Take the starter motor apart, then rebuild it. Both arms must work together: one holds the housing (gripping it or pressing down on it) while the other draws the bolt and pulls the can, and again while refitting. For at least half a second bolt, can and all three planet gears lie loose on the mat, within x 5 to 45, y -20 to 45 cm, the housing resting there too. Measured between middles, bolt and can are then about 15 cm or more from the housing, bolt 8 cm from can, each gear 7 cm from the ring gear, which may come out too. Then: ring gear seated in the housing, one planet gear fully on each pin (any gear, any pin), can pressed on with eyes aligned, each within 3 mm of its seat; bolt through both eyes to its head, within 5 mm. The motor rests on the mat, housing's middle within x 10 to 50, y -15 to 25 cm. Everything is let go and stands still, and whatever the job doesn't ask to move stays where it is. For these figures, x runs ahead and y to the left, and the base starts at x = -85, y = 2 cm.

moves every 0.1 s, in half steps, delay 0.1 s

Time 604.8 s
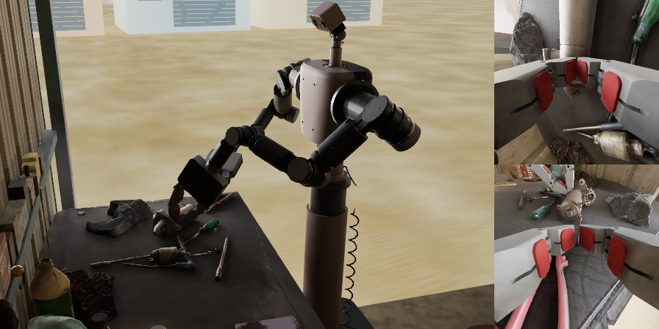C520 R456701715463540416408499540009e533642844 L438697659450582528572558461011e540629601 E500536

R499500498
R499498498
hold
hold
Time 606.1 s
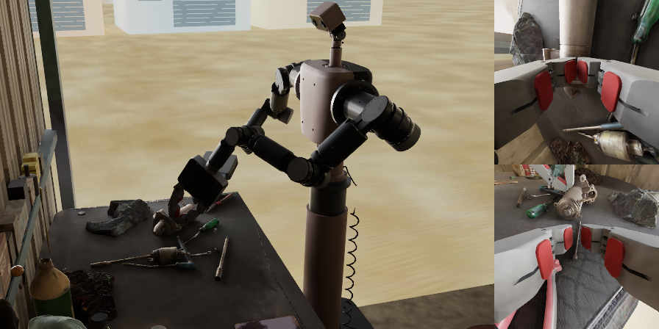C520 R453703713467542415407500536022e526641842 L438697659450582528572558461011e540629601 E500536

R498506501
R499506502
R502508501
R500508500
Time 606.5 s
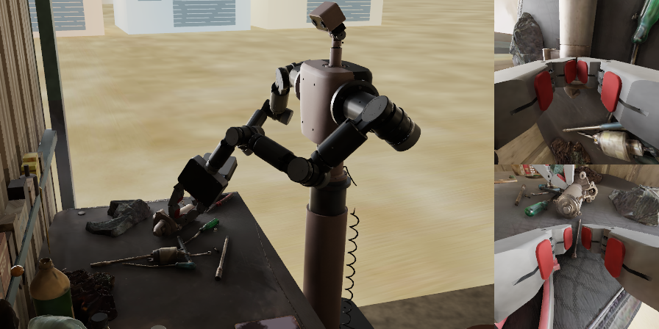C520 R452705712467542415407500536023e526642841 L438697659450582528572558461011e540629601 E500536

hold
hold
hold
hold
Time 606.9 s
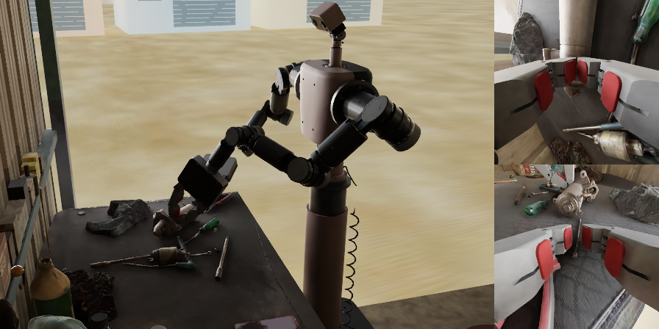C520 R452706712467541415407500536023e526643840 L438697659450582528572558461011e540629601 E500536

hold
R497500505
R494500507499498502500
R494500507
R492500506500498500500
R492500506498496499500
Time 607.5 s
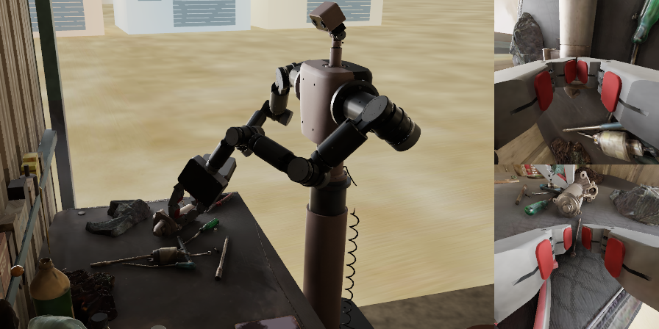C520 R452706713468541414406500535024e525643840 L438697659450582528572558461011e540629601 E500536

R490500506
R490500506
R492500506500498500500
R492500506500496500500
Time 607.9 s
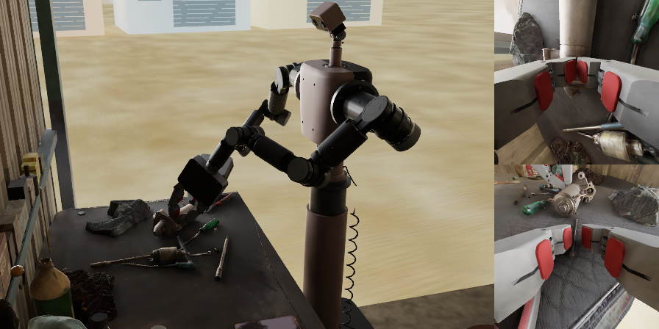C520 R449706714470540414406500533024e523642840 L438697659450582528572558461011e540629601 E500536

R492500508
R495500505
hold
hold
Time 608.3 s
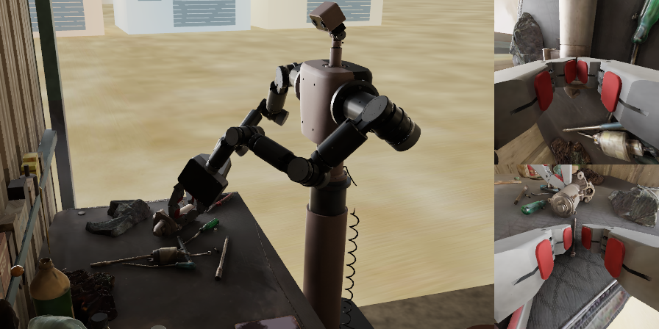C520 R448706714471540413405500532024e521641839 L438697659450582528572558461011e540629601 E500536

hold
R505498503
R513498506
R512500509498498501500
R509500513
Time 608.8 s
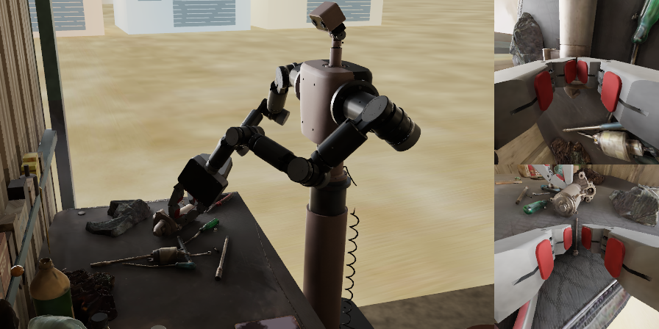C520 R450706715471540413405500531023e523641840 L438697659450582528572558461011e540629601 E500536

R506500516498500499500
R507500519496500501500
R505502520
R504502518498498501500
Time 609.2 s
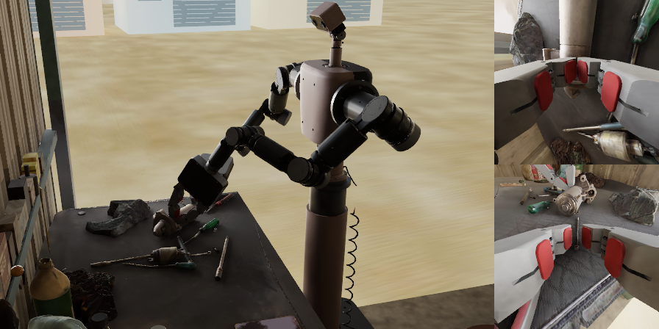C520 R451705718472537412405500530023e525641841 L438697659450582528572558461011e540629601 E500536

R505502512
R502504509
R500502506
hold
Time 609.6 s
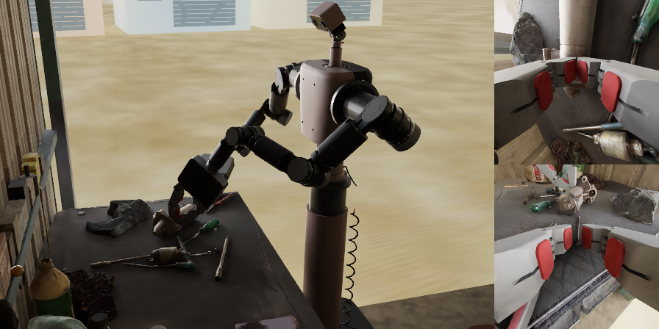C520 R452706720473536411404500529023e526642841 L438697659450582528572558461011e540629601 E500536

hold
hold
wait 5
R500500500500500500493
R500500500500500500493
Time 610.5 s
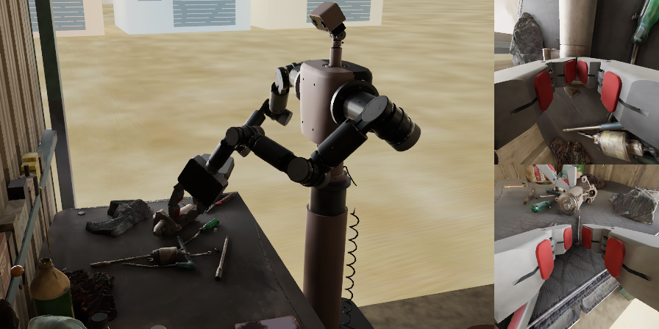C520 R452706720473536411404500529020e526642841 L438697659450582528572558461011e540629601 E500536

hold
hold
hold
hold
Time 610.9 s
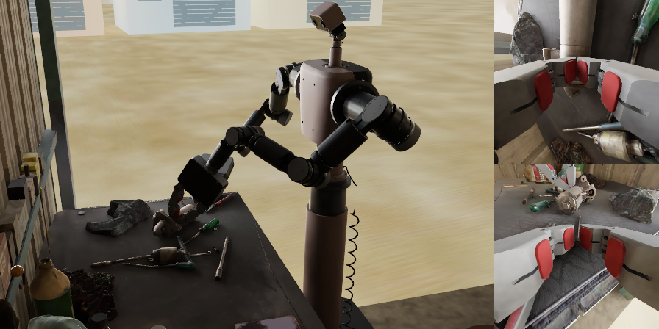C520 R452706720473536411404500529015e526642841 L438697659450582528572558461011e540629601 E500536

hold
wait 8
R499498502500502500496
hold
R501500502500500500507
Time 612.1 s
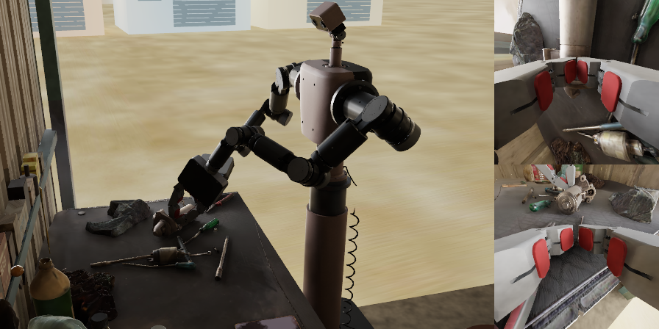C520 R452706720472536411405500530009e526642841 L438697659450582528572558461011e540629601 E500536

hold
hold
hold
hold
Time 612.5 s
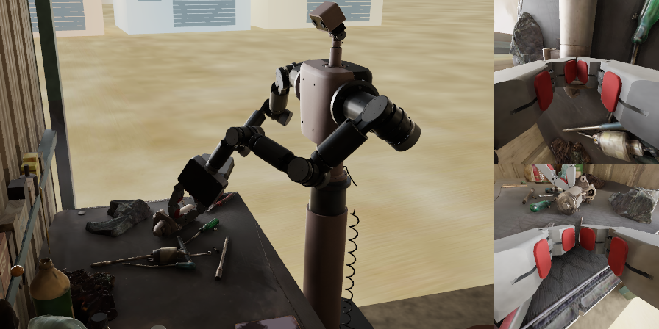C520 R452706720472536411404500530009e526642841 L438697659450582528572558461011e540629601 E500536

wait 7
R501494502
R501488504
R505488503
R508490502500504500500
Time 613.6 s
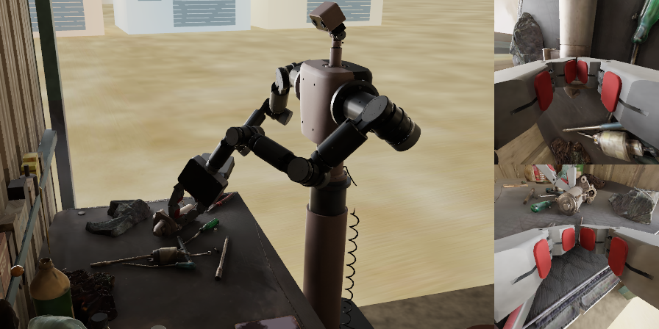C520 R452705721472536411404499529009e527641842 L438697659450582528572558461011e540629601 E500536

R513494497500508500500
R518496494498508499500
R519496493498506499500
R517496492500508500500
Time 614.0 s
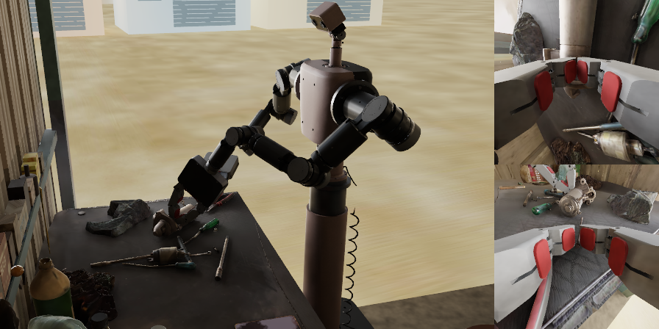C520 R455704720468536412406500534009e532642843 L438697659450582528572558461011e540629601 E500536

R516494494500508500500
R518494494498508499500
R512496493498506499500
R508498492500504500500
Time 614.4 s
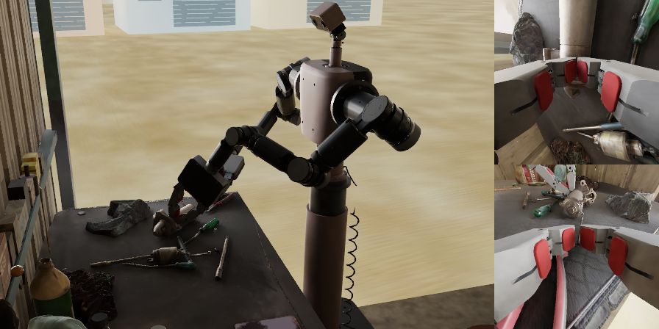C520 R458703718463536414408500539009e539644843 L438697659450582528572558461011e540629601 E500536

R503498497
hold
hold
hold
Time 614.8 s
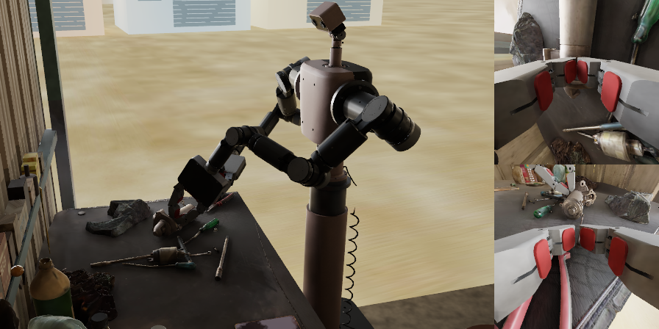C520 R459703718462536415409499541009e541645843 L438697659450582528572558461011e540629601 E500536

R498498499
R497494497
R497492495
R497494495
R498496499
hold
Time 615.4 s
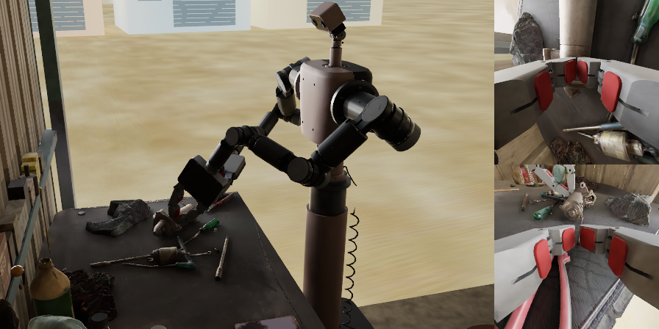C520 R458702716462536415409499541009e540645843 L438697659450582528572558461011e540629601 E500536

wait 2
R500500500
R498498499
R496498499
R499498498
R499498498
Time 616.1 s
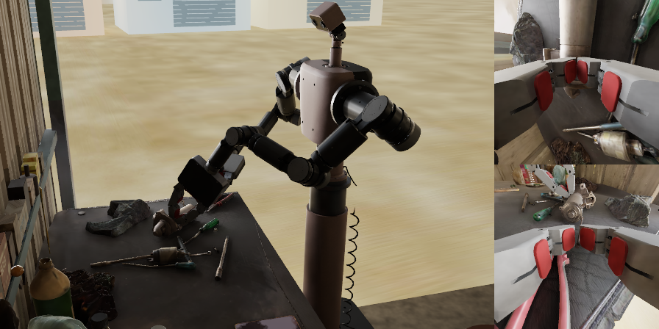C520 R458701716462536415409499541009e539645843 L438697659450582528572558461011e540629601 E500536

hold
hold
hold
hold
R499500502
R501502502
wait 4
R500502500
hold
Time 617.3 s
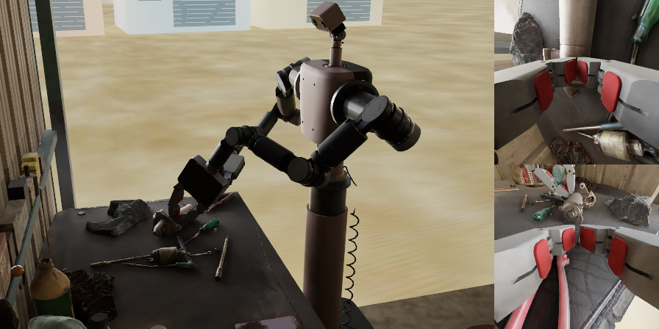C520 R457701716462536415409499541009e539645842 L438697659450582528572558461011e540629601 E500536

hold
R500502500
hold
hold
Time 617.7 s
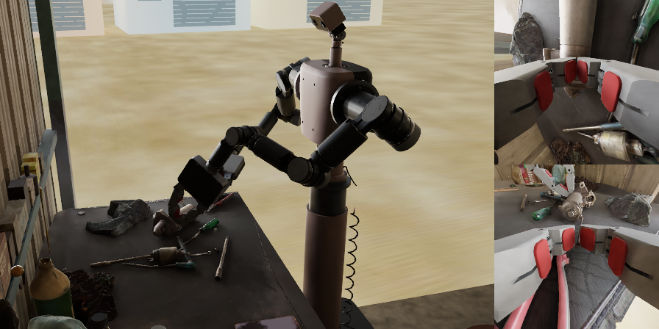C520 R457702716462536415409499541009e539645842 L438697659450582528572558461011e540629601 E500536

hold
hold
R500498500
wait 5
R500498500
R500496500
hold
hold
hold
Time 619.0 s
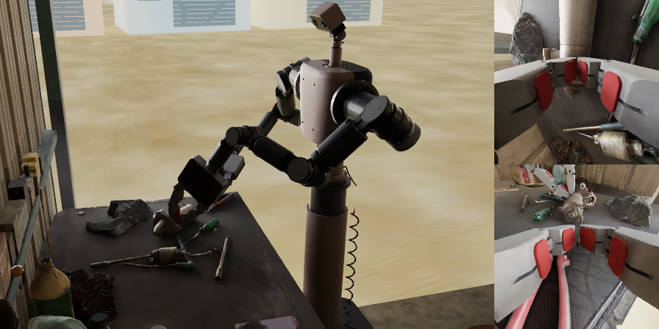C520 R457701715462536415409499541009e539645842 L438697659450582528572558461011e540629601 E500536

hold
R500502500
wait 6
R498502499
hold
hold
hold
hold
hold
R500498500
R500500500
R498500499
hold
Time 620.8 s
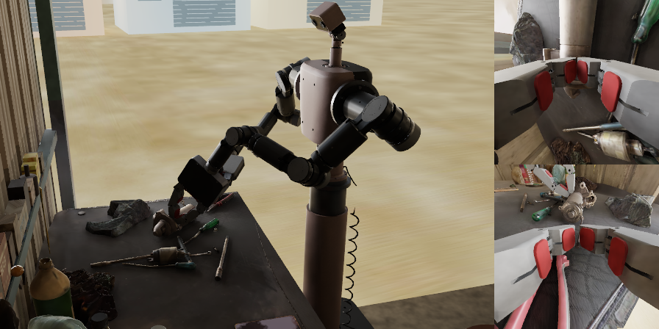C520 R457702715462536415409499541009e538646842 L438697659450582528572558461011e540629601 E500536

hold
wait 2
R498500499
R497502497
R497500497
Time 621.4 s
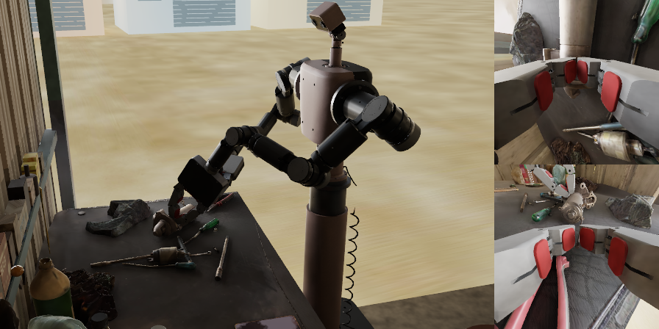C520 R457702714462536415409499540009e538646841 L438697659450582528572558461011e540629601 E500536

R497500497
R497500497
R497500497
hold
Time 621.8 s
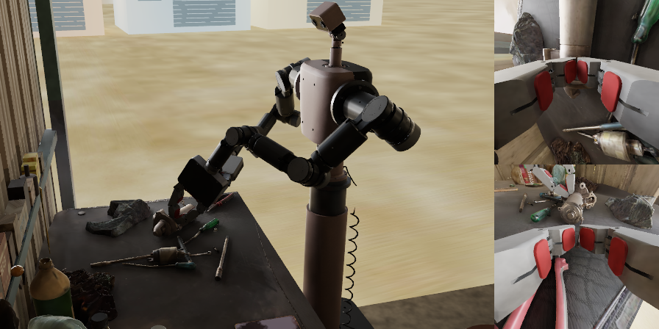C520 R456702713462536415409499540009e537646841 L438697659450582528572558461011e540629601 E500536

hold
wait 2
R499500496
R494500490
R492498490
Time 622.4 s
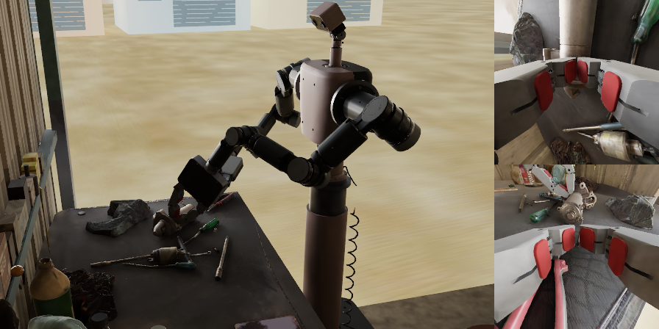C520 R455702712462536415409499540009e536647840 L438697659450582528572558461011e540629601 E500536

R494498492
R494500490
R494500490
R492500490
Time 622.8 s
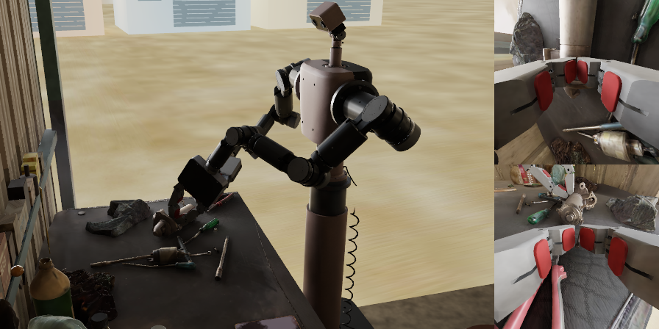C520 R454702710462536415409499540009e535647839 L438697659450582528572558461011e540629601 E500536

R492500490
R494500490
R494500490
R497498495
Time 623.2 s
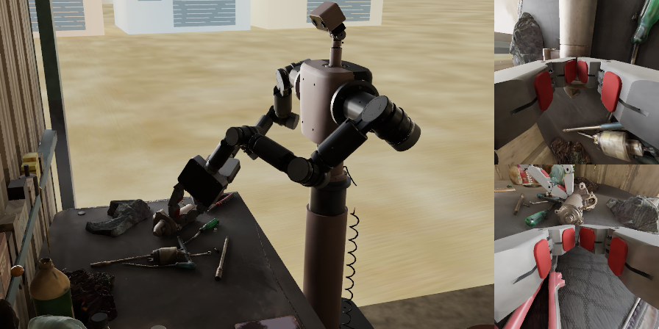C520 R453702707462536415409499541009e533648837 L438697659450582528572558461011e540629601 E500536

hold
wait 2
R495500495
R491500487
R490500485
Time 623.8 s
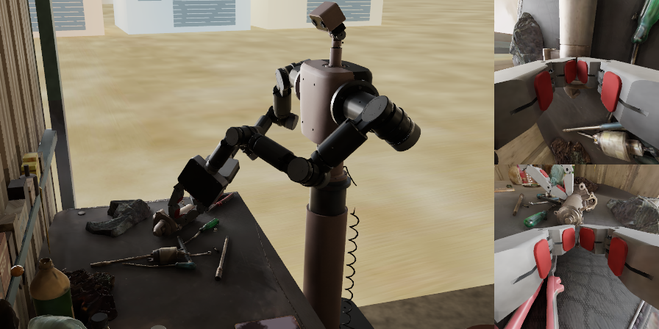C520 R452702706462536415409499540009e531649836 L438697659450582528572558461011e540629601 E500536

R490498485
R490498485
R489498487
R489498487
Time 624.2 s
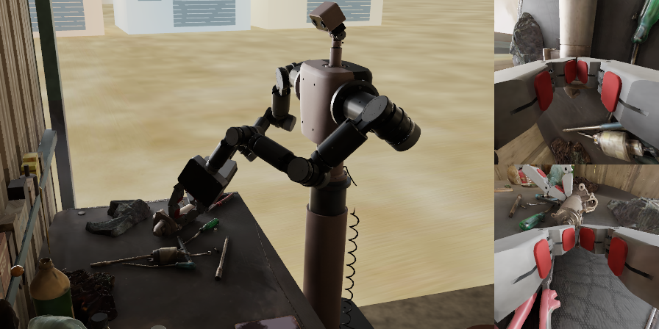C520 R450702703462536415409499540009e529650833 L438697659450582528572558461011e540629601 E500536

R490500485
R490500485
R491498485
R490498485
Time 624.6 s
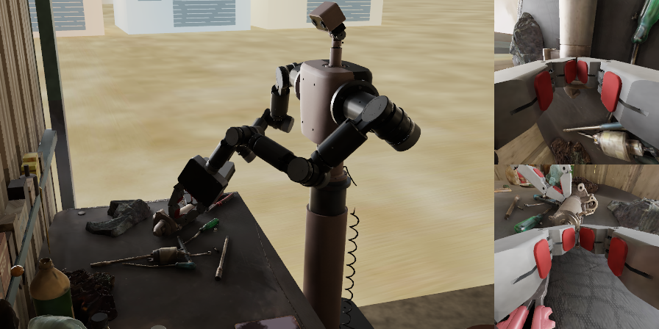C520 R447702699462536415409499540009e526650831 L438697659450582528572558461011e540629601 E500536

R490498485
R494498492
hold
hold
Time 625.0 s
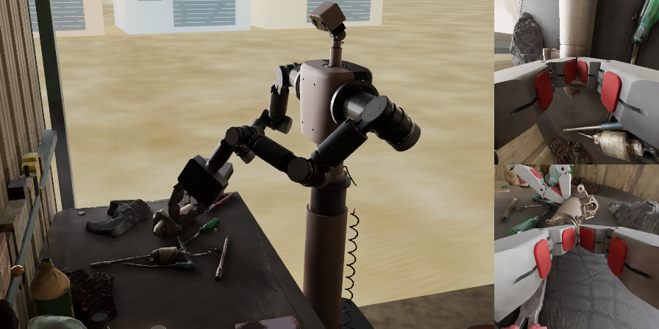C520 R446702696462536415409499540009e524651828 L438697659450582528572558461011e540629601 E500536

hold
R501498502500500500510
R501500504500500500510
R502500507500500500510
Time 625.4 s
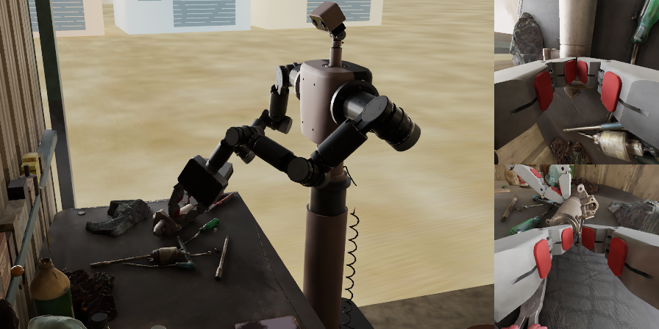C520 R446702696462536415409499540016e524651828 L438697659450582528572558461011e540629601 E500536

R505500512500500500510
R505502512496502501500
R504502509491502504500
R502504509488502505505
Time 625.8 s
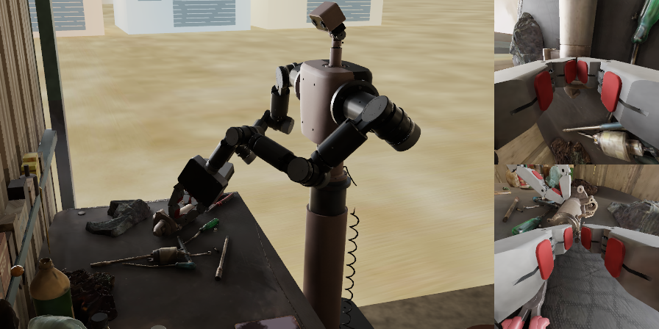C520 R446702698462534414409499541022e526651829 L438697659450582528572558461011e540629601 E500536

R499506510488502505506
R500506508488502505500
R502506509488502505500
R500502506492502500500
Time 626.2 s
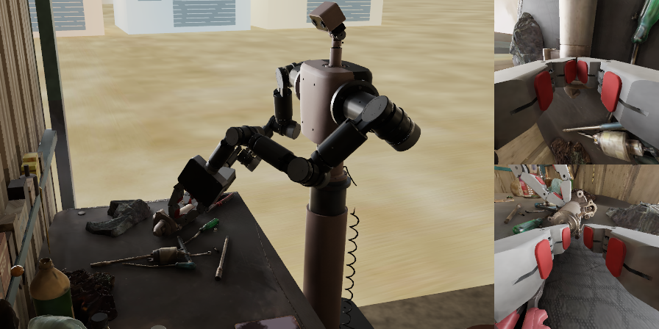C520 R447703699460525412409499541029e534657824 L438697659450582528572558461011e540629601 E500536

R499502504
hold
hold
hold
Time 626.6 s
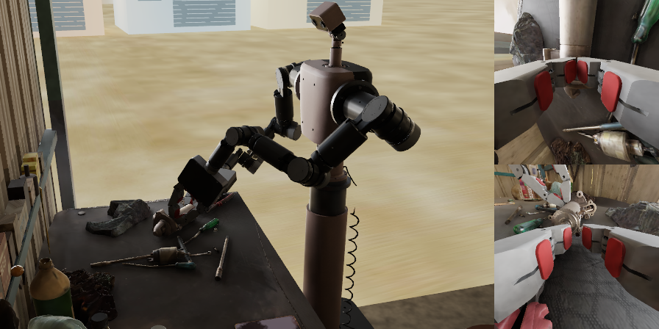C520 R448704700459522411409500542023e536658822 L438697659450582528572558461011e540629601 E500536

hold
R499498502501500502505
hold
hold
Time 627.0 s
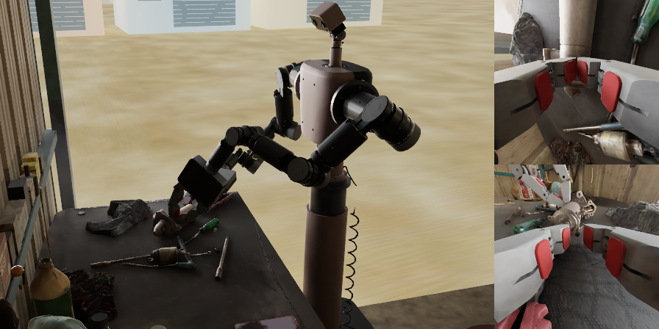C520 R447704700459522411409500542029e536658822 L438697659450582528572558461011e540629601 E500536

hold
hold
hold
hold
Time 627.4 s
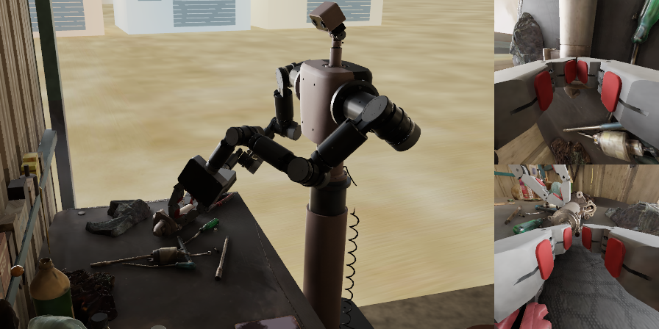C520 R447704700459522411409500542023e536658822 L438697659450582528572558461011e540629601 E500536

hold
R499500502500502500505
hold
hold
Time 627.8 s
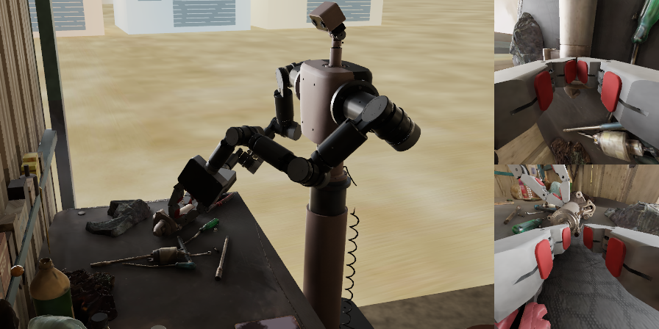C520 R447704700459522412409499542029e536658822 L438697659450582528572558461011e540629601 E500536

hold
hold
hold
hold
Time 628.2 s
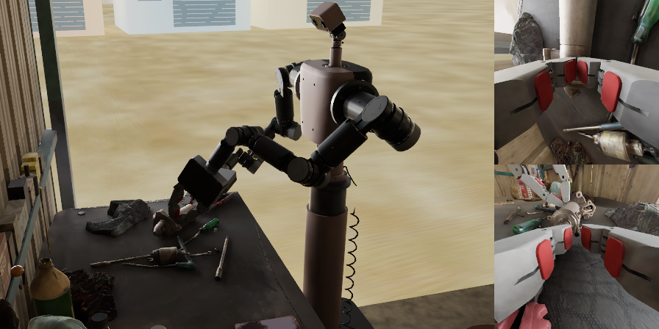C520 R447704700459522412409500542023e536658822 L438697659450582528572558461011e540629601 E500536

R501500502500500500505
R501500502500500500505
hold
hold
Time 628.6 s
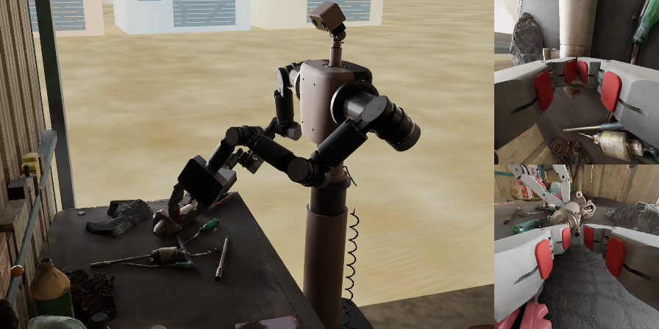C520 R447704700459522412409500542029e536658822 L438697659450582528572558461011e540629601 E500536

hold
hold
hold
hold
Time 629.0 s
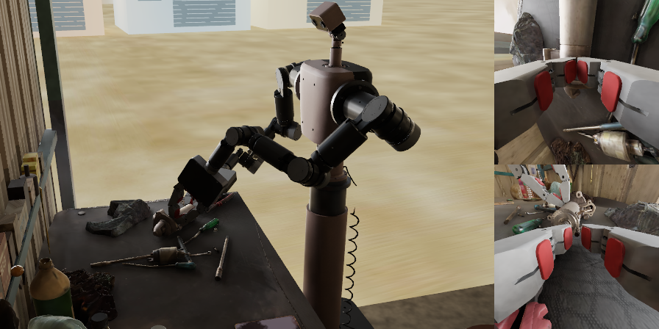C520 R447704700459522412409500542023e536658822 L438697659450582528572558461011e540629601 E500536

hold
R500500500500500500505
hold
hold
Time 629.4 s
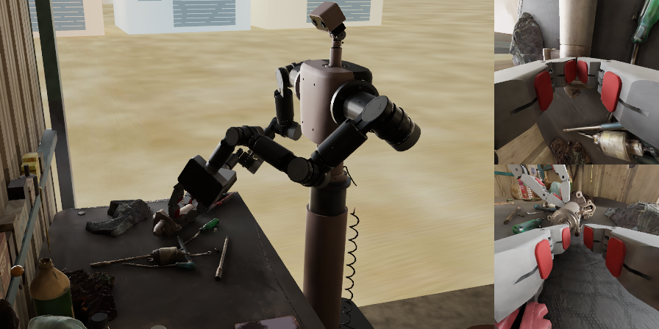C520 R447704700459522412409500542029e536658822 L438697659450582528572558461011e540629601 E500536

hold
hold
hold
hold
